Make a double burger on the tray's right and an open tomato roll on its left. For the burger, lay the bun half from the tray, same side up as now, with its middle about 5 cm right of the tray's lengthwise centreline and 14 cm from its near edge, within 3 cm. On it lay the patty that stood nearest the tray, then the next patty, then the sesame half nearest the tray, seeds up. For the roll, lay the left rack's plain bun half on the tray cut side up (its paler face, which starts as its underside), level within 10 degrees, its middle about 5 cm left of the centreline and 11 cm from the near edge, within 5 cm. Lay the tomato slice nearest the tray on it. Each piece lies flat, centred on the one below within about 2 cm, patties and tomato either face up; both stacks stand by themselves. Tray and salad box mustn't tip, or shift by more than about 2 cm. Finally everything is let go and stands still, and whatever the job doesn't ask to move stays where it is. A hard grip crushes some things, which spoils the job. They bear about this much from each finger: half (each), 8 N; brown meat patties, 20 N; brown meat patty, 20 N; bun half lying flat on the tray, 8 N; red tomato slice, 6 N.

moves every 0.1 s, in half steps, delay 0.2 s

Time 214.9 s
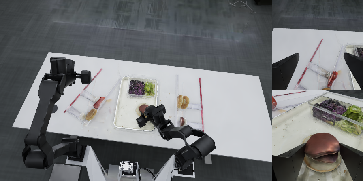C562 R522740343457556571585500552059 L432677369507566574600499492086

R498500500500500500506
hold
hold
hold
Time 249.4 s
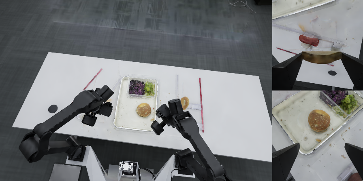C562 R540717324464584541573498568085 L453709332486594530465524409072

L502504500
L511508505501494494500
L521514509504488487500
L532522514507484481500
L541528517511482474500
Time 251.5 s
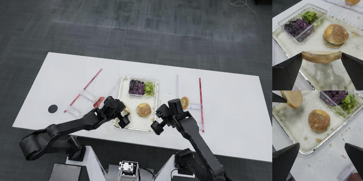C562 R540717324464584541573498568085 L493726337558563551560509420072

L507498495496498488500
L504500497
hold
hold
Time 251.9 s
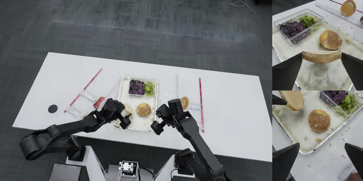C562 R540717324464584541573498568085 L495725336564558550562499422072

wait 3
L502510500
L500522500
L500530500
L500530502
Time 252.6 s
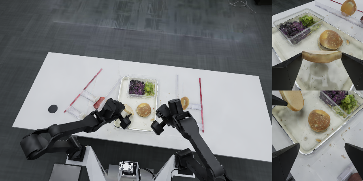C562 R540717324464584541573498568085 L495726336564558550562499422072

L500522500
L502522500
L502528500
L500530500
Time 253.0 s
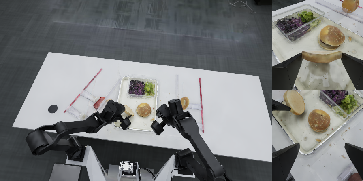C562 R540717324464584541573498568085 L495732336564558550562499422072

L500528500
L500522500
L493520495493498509500
L486524490487498520500
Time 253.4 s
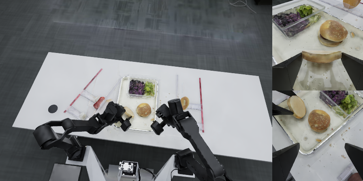C562 R540717324464584541573498568085 L496737336564558550562499422072

L489520491486500518500
L489520491486500518500
L491520493484500518500
L493516495488500514500
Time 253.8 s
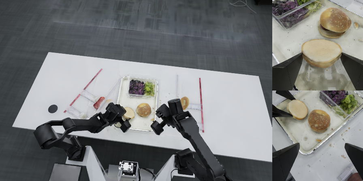C562 R540717324464584541573498568085 L493741334557568546562500422071

L498508498
L502502500500500500516
L500502500500500500516
L498502500500500500506
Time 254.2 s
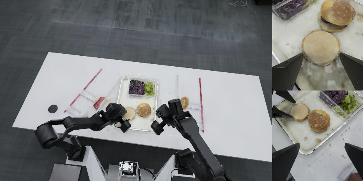C562 R540717324464584541573498568085 L492744333552575541562500422075

hold
hold
hold
hold
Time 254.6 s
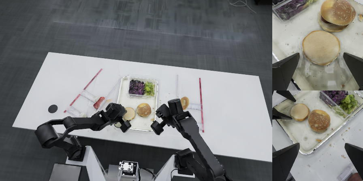C562 R540717324464584541573498568085 L492744333552575541562500422085

L493498491
L482494484
L482494484
L473480477
L459462469
L459428483507510509500
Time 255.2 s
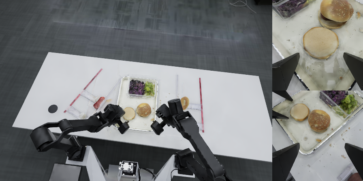C562 R540717324464584541573498568085 L489742331552575541562500422085

L468402504515524518500
L484430512512518513500
L494476503503506504500
hold
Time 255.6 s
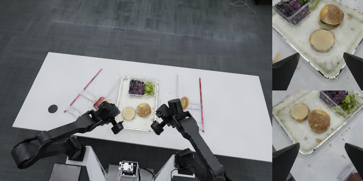C562 R540717324464584541573498568085 L482728329551576540554508416085

hold
hold
hold
L498500502502502502500
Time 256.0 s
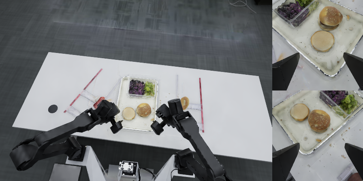C562 R540717324464584541573498568085 L482727329551576540554508416085

L495502507505504507500
L491502511508508515500
L486506516509510523500
L481506521510514529500
L475508526513518535500
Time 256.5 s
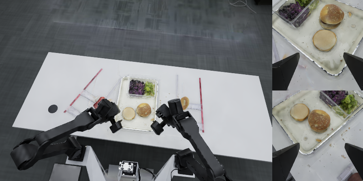C562 R540717324464584541573498568085 L481727330548578541549515414085

L472508530513522539500
L468508531512526543500
L464506531510528545500
L464506529506532548500
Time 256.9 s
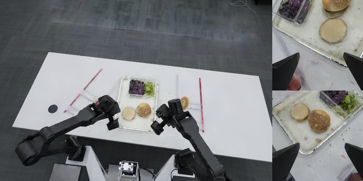C562 R540717324464584541573498568085 L475729336532585542528533410085

L460506530505534550500
L459506528503536550500
L459504526499536549500
L459502524496534547500
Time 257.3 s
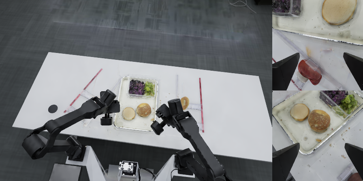C562 R540717324464584541573498568085 L468729341514591540498540409085

L461500523494534543500
L463500521491532540500
L466500517490530534500
L472498514490526530500
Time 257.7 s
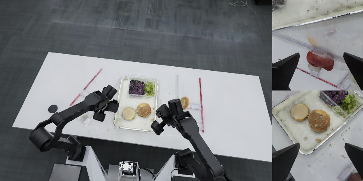C562 R540717324464584541573498568085 L460729346495593535465532412085

L477500511491522523500
L483500508494516517500
L488500504495510511500
L496500501497504505500
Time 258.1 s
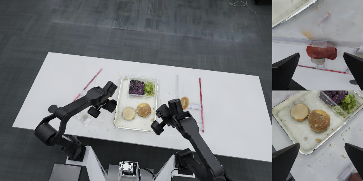C562 R540717324464584541573498568085 L455729349484594531445518418085

hold
hold
hold
hold
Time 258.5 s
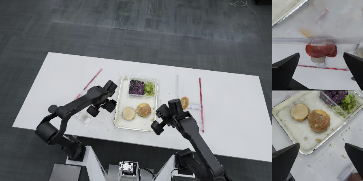C562 R540717324464584541573498568085 L454729350482594530442514420085

hold
L495516509
L483550526
L475576536500498502500
L476566530
L487532512
L496508503
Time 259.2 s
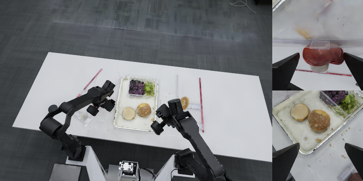C562 R540717324464584541573498568085 L451739354481594530443514419085

hold
hold
hold
L500500500500500500488
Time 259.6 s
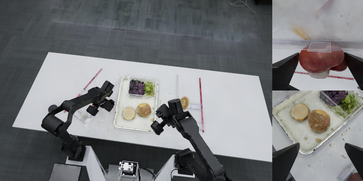C562 R540717324464584541573498568085 L450741355481593530443514419085

L500500500500500500488
hold
hold
hold
hold
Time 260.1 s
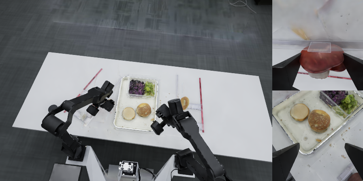C562 R540717324464584541573498568085 L450741355481593530443514419074

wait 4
L500456498
L497410496
L509384493509486491500
L520386487514474484500
L517432492510480486500
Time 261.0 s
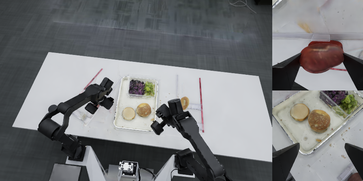C562 R540717324464584541573498568085 L450730355481593530444515419074

L503478495501494496500
hold
hold
hold
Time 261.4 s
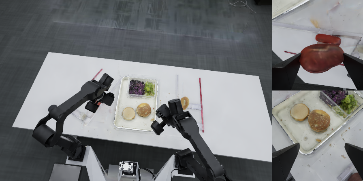C562 R540717324464584541573498568085 L452719354484593534454523414074

hold
L502500502502498500500
L508506501503496495500
L518510502507492489500
L527514502508486483500
L535518503511482476500
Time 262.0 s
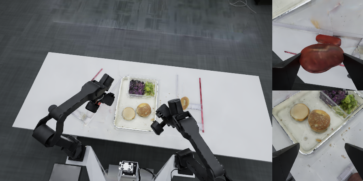C562 R540717324464584541573498568085 L453720354485593535455525414074

L541522503512478470500
L548522499512476466500
L552522497511474462500
L556522494510472456500
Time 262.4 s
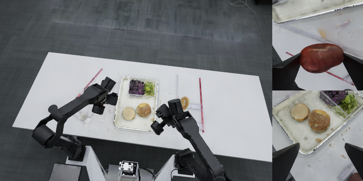C562 R540717324464584541573498568085 L460723354496591540472538412074

L557522492508472453500
L561518488505472451500
L560516484503474449500
L558512478501474447500
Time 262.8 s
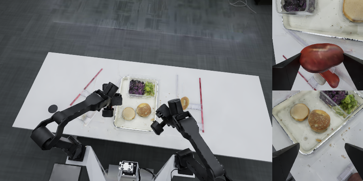C562 R540717324464584541573498568085 L473729353516586548507548412074

L555510474497476446500
L553506473493478446500
L548504469491480449500
L544502468489484451500
